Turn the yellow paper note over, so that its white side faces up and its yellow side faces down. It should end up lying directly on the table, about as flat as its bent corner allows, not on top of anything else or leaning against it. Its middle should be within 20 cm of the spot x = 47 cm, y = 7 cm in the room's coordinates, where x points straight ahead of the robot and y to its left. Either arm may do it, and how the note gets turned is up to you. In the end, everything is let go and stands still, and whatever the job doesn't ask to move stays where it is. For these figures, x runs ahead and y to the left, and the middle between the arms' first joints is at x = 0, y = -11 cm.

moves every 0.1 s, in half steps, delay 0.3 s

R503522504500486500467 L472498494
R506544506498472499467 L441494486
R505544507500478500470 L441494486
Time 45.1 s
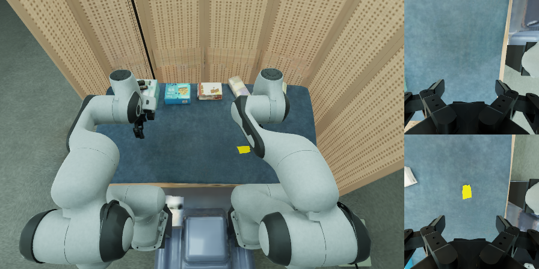C560 R556709386503600502504502400085e557626265 L431710382499600498503498400085e433625265

R506540510500478500479 L448494487
R507536508500472500488 L448496487
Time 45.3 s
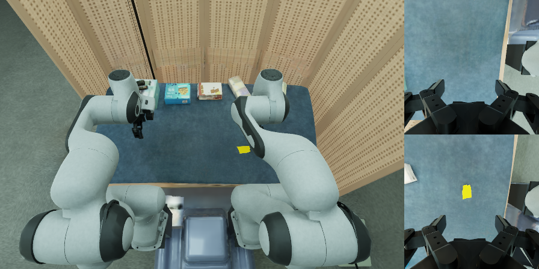C560 R556710386503600502508502400082e557626265 L430710382499600498503498400085e433625264

R506538506498478499500 L448496487
R507538508500478500500 L446492486
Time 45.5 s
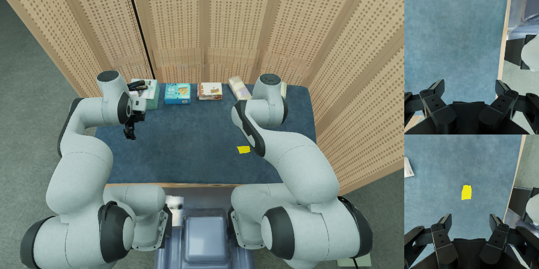C560 R557716386502600502519502402060e559625268 L421709380499600499503499400085e434626263

R504536509500472500500 L445492488
R506534506499478502500 L449494488
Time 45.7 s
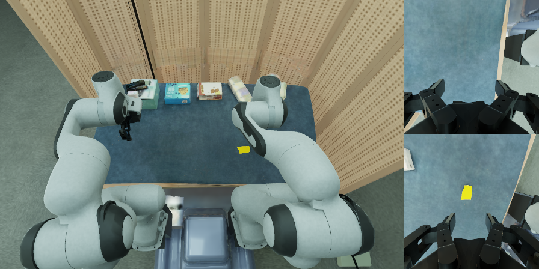C560 R557720387502600502529501404052e560624270 L416709379499600499503499400085e434627262

R507540508498476499500 L476498494
R506540510498466499500
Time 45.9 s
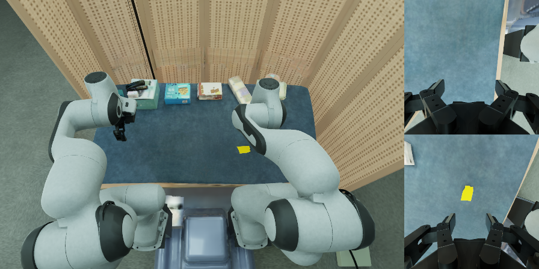C560 R558723387502600502537501407052e561623272 L411708378499600499503499400085e434627261

R507550508500464500500
R510552510499464502500
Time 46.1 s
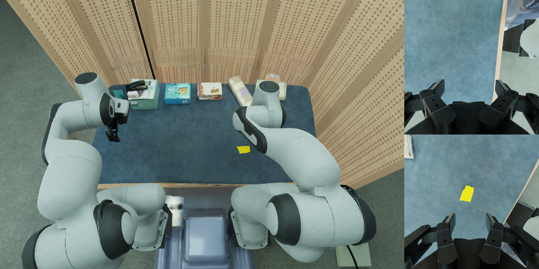C560 R559727388502600502545501411052e562622275 L406708376499600499503499400085e434627261

R510548510500464500500
R508548511500464500500
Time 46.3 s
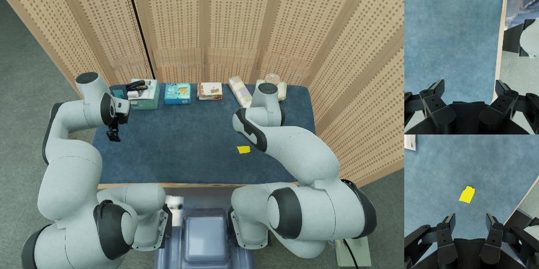C560 R559731389502600501556500417052e562621278 L406708377499600499503499400085e434627261

R506550510500464500500
R507550508499464502500
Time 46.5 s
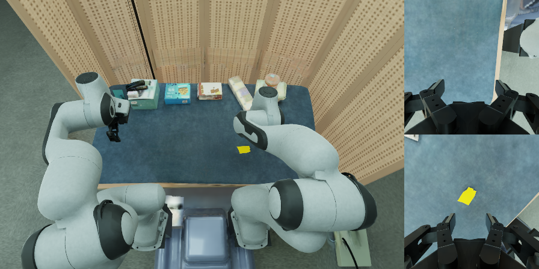C560 R560735389502600501565500424052e563620281 L406708376499600499503499400085e434627261

R508548511500464500500
R508550511500464500500
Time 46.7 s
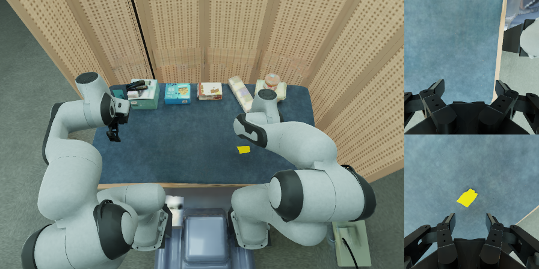C560 R561742390501600501577500436052e564619287 L406708376499600498503498400085e434627261

R507552508498464499500
R507552508499464502500
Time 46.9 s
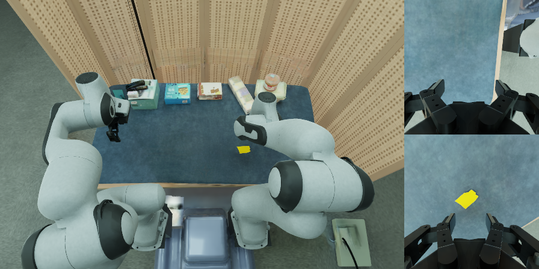C560 R561745391501600501583500444052e564619291 L406708376499600498503498400085e434627261

R507552508500464500500
R505552507500464500500
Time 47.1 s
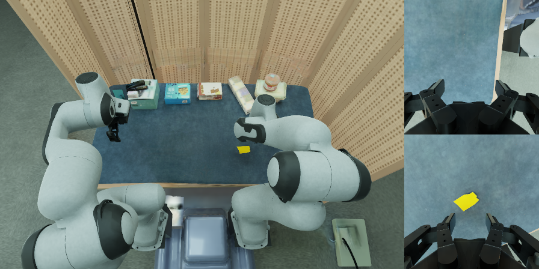C560 R562752392501600501591499459052e564618298 L406708376499600498503498400085e434627261

R502552505499466502500
R502546505499472502500
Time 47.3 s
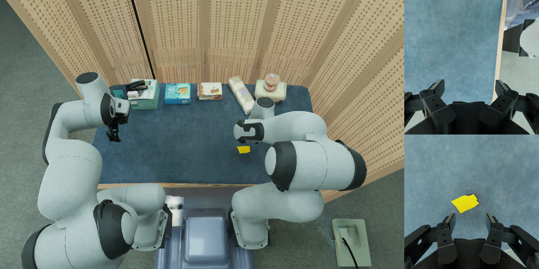C560 R563756392501600500595499468052e564618303 L406708376499600498503498400085e434627261

R503536506499478502500
R502528505500484500500
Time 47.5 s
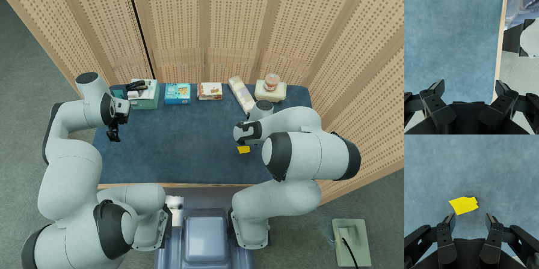C560 R563762393501600500599499485052e563618310 L406708376499600498503498400085e434627261

R500522504502486501500
R501520503500488500500
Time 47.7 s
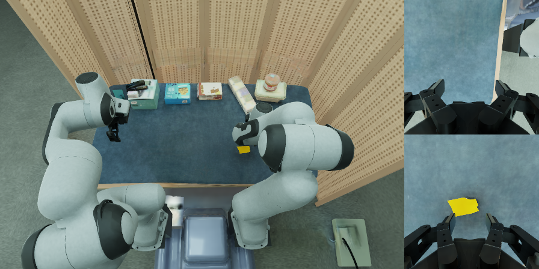C560 R563766393500600500600500492052e561619315 L406708376499600498503498400085e434627261

R502518501500490500500
R501516503500492500500
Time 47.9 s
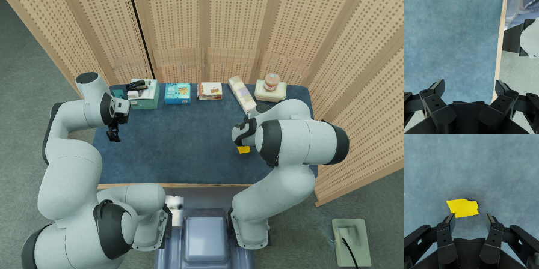C560 R564769393500600500600500500052e560619319 L406708376499600498503498400085e434627261

R500514504502492501500
R499516502500492500500
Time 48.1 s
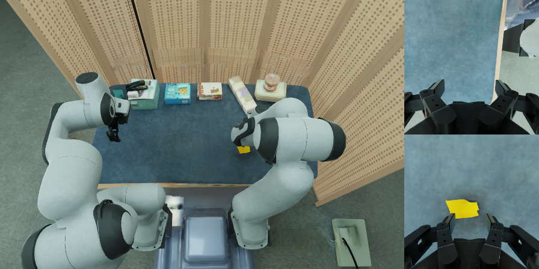C560 R564771393500600500600500504052e559620322 L406708376499600498503498400085e434627261

R499512502500494500500
R499506502
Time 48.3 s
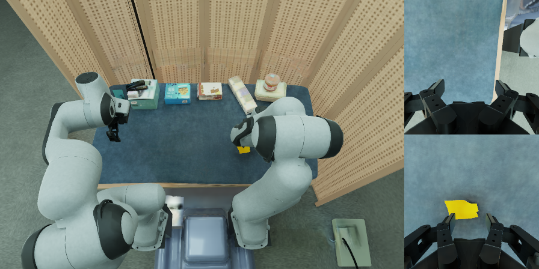C560 R564773393500600500600500507052e558620324 L406708376499600498503498400085e434627261

hold
hold
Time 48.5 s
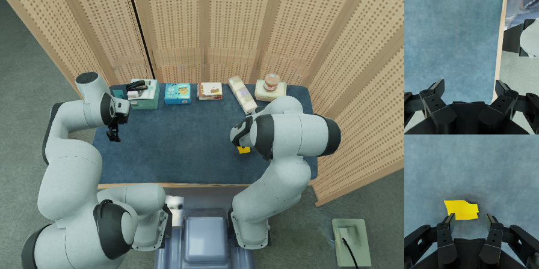C560 R564774393500600500600500510052e558621325 L406708376499600498503498400085e434627261

hold
hold
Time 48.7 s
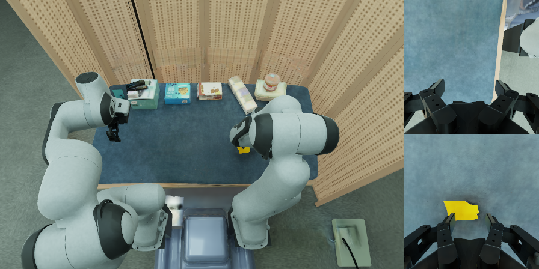C560 R564775393500600500599500510052e557621326 L406708376499600498503498400085e434627261

R498506504
R497512505
R497514505
R500514504
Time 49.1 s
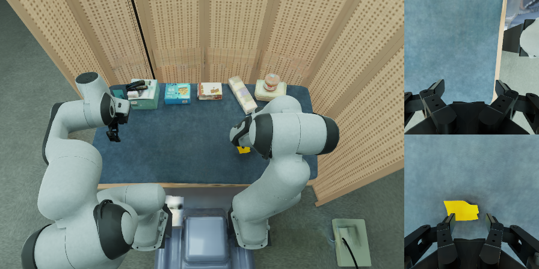C560 R564775393500600500599500511052e557621326 L406708376499600498503498400085e434627261

R500512504
R501512503
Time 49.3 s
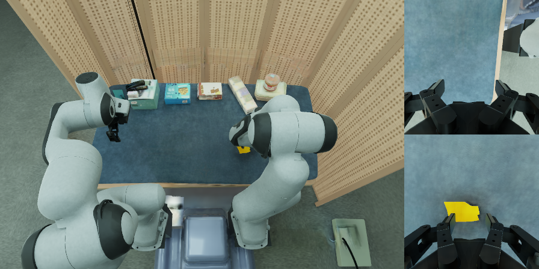C560 R564775394500600500599500511052e557621327 L406708376499600498503498400085e434627261

R501514503
R500516500
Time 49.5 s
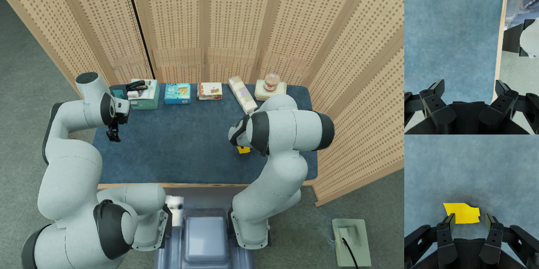C560 R563777394500600500599500511052e556622329 L406708376499600498503498400085e434627261

R501514503
R501514503
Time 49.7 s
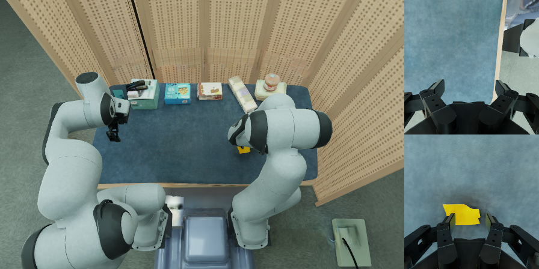C560 R563778394500600500599500511052e555623331 L406708376499600498503498400085e434627261

R501512503
R500512500
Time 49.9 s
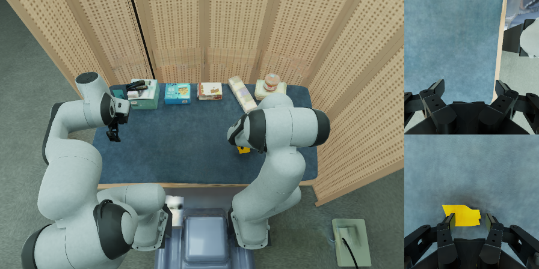C560 R563779394500600500599500511052e555623332 L406708376499600498503498400085e434627261

R502512501
R502510501
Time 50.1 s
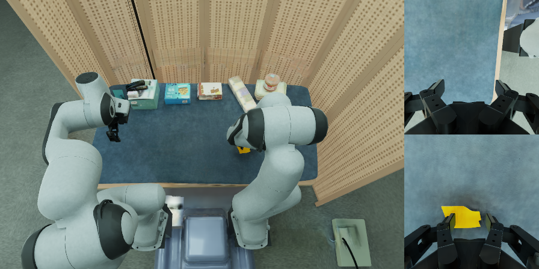C560 R563780394500600500599500511052e554624334 L406708376499600498503498400085e434627261

R502508501
R502508501
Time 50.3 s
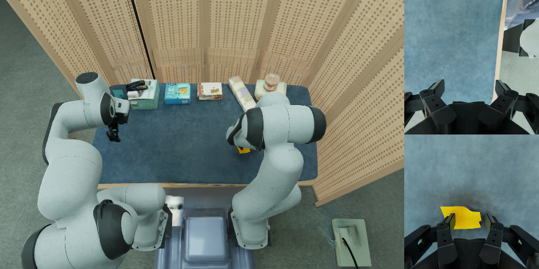C560 R563781394500600500599500511052e554624335 L406708376499600498503498400085e434627261

R499508502
R500510500
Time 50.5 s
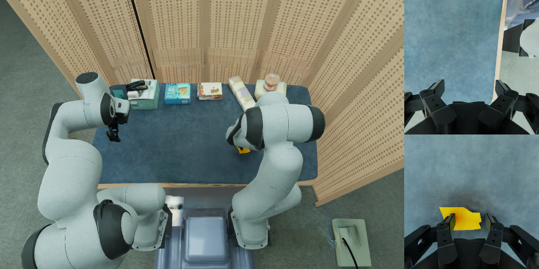C560 R563783394500600500599500511052e554625336 L406708376499600498503498400085e434627261

R500500500
hold
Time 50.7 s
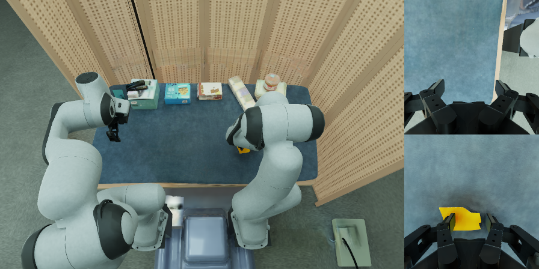C560 R563783394500600500599500511052e554625336 L406708376499600498503498400085e434627261

R500498500
hold
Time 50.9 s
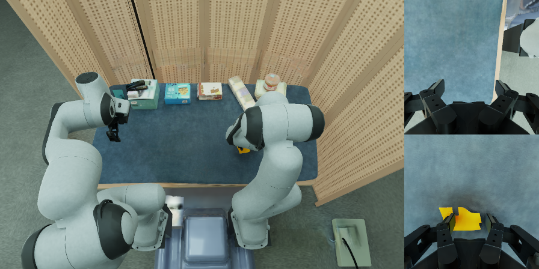C560 R563783394500600500599500510052e554625337 L406708376499600498503498400085e434627261

hold
hold
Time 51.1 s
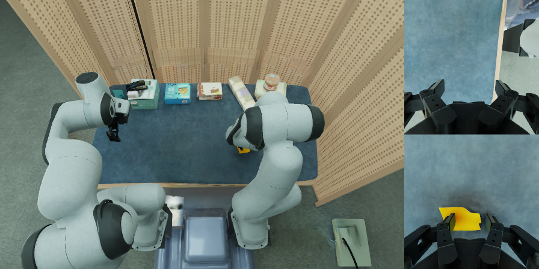C560 R563783394500600500599500511052e553625337 L406708376499600498503498400085e434627261

R501498498500500500460
R501498498500500500460
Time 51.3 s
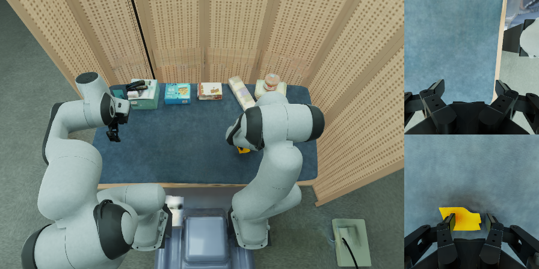C560 R563783395500600500599500511052e553625336 L406708376499600498503498400085e434627261

R501498498500500500460
R502500496500500500460
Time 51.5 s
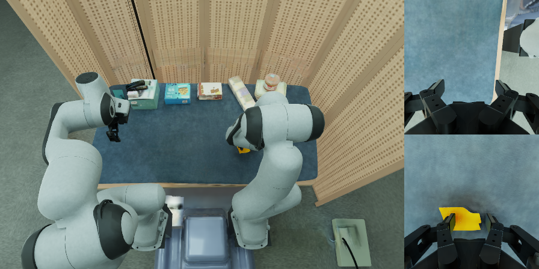C560 R563783395500600500599500511052e553625336 L406708376499600498503498400085e434627261

R504502497500500500469
R505504496500500500478
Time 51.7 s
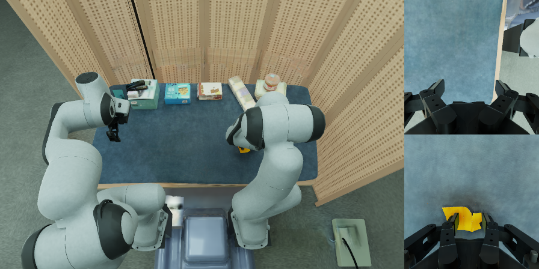C560 R563782395500600500599500511036e554625336 L406708376499600498503498400085e434627261

R505500498498500499487
R502498496498500499491
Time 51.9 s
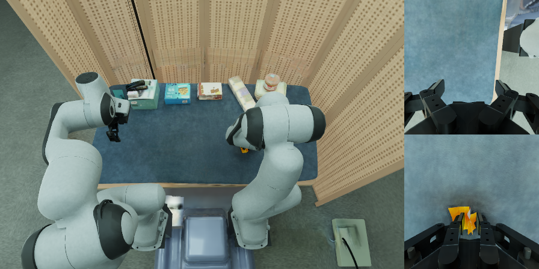C560 R563782395500600500599500511022e554625335 L406708376499600498503498400085e434627261

R496476498500500500493
R498454499500500500493
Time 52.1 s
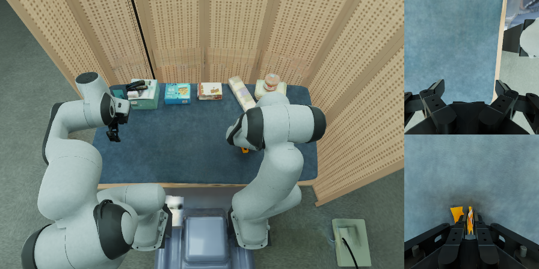C560 R563782395500600501599500511009e554625335 L406708376499600498503498400085e434627261

R498418499499500502493
R501400498
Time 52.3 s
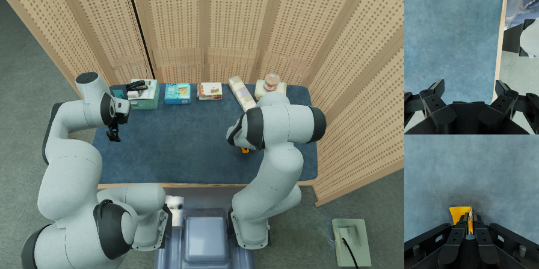C560 R564781394500600500599500511007e554624334 L406708376499600498503498400085e434627261

R501434498
R499480497
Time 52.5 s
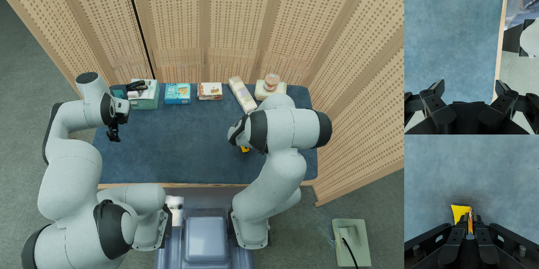C560 R563776394500600500599500511007e556622328 L406708376499600498503498400085e434627261

R500514500
R499506506
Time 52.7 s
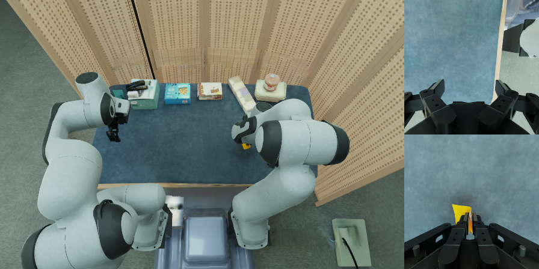C560 R563766394499600500599501511007e561619317 L406708376499600498503498400085e434627261

R497494505
R497496501
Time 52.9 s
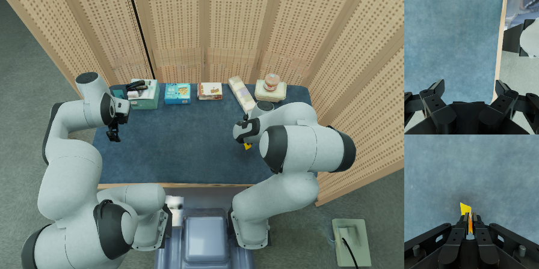C560 R564764394499600499599501511007e562618314 L406708376499600498503498400085e434627261

hold
hold
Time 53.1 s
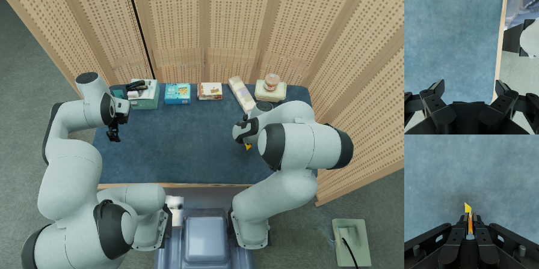C560 R564765394500600500599500511007e561619316 L406708376499600498503498400085e434627261

hold
hold
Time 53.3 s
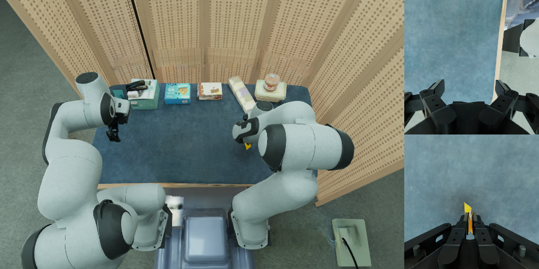C560 R563765394500600499599501511007e562619315 L406708376499600498503498400085e434627261

R473498515502496496494
R448498528502494492494
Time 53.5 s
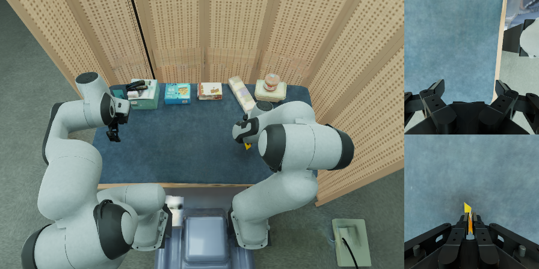C560 R563765394499600499599501511007e562619315 L406708376499600498503498400085e434627261

R430498537501492489494
R461500522499496493494
R470496522500496496494
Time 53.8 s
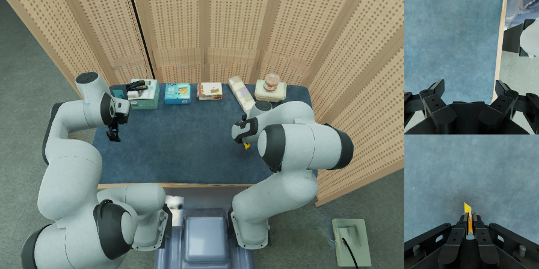C560 R560765396501600500599499513007e561619316 L406708376499600498503498400085e434627261

R461494526501494494494
R432496536500492491494
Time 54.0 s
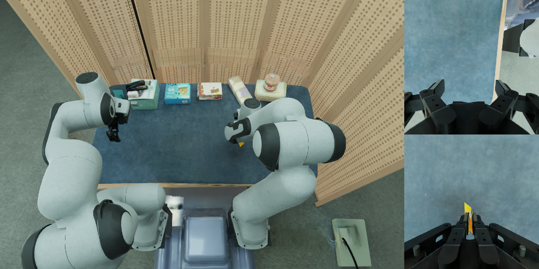C560 R553765399504600501599496515007e558619318 L406708376499600498503498400085e434627261

R456500522499496493494
R469500524501496494494
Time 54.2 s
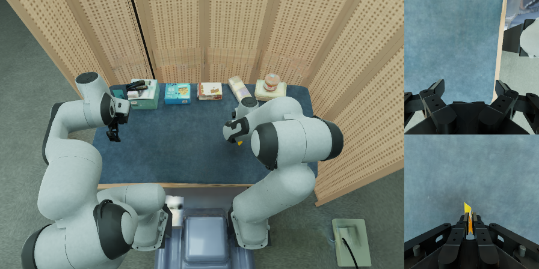C560 R552765400504600501599495516007e557619319 L406708376499600498503498400085e434627261

R462496527502494492494
R434496537502492492494
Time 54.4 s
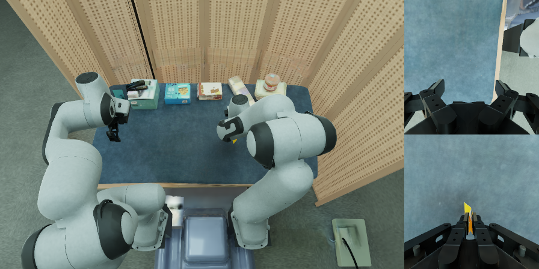C560 R543764404508600502598492520007e554620322 L406708376499600498503498400085e434627261

R455500523499496493494
R469498524501496494494
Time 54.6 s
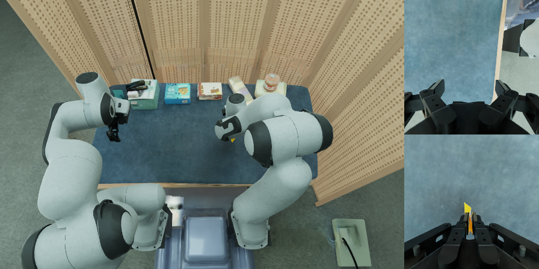C560 R541764406509600503597490521007e553621324 L406708376499600498503498400085e434627261

R461496529502492492494
R433496539502492492494
